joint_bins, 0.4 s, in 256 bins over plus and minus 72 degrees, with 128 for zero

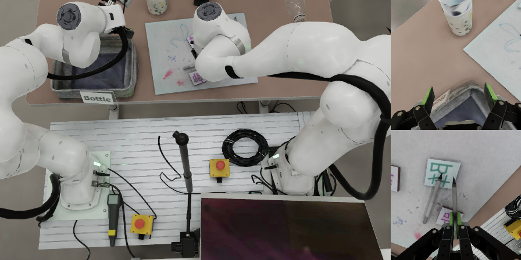R joints 52 -9 -5 -143 -1 134 97, 317 -85 52, 0 -1 -100, -74 -68 1, 8. L joints -21 -22 -1 -158 0 169 15, 469 220 129, 51 -19 -84, -54 -83 -13, 88. Camera -265 -25 1155, 30 -1 -95, -4 -100 0

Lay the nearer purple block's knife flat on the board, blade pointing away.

125 120 121 120 125 128 90 0 128 128 128 128 128 128 128 255
